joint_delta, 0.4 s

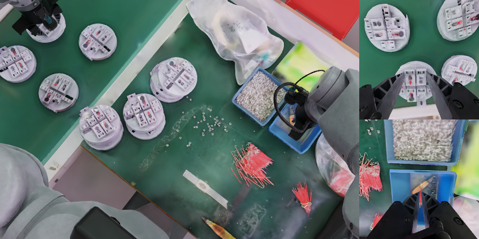R joints 12 -80 -64 -69 69 19 40, 474 -137 49, 0 0 -100, 100 2 0, 2. L joints 1 -1 31 -82 2 -14 -57, 278 540 55, 1 -1 -100, -99 11 -1, 43. Camera 149 -3 965, 15 12 -98, 61 -79 0

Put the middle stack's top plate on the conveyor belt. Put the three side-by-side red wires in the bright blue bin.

R460497506531494495491498 L536457529549482488557457
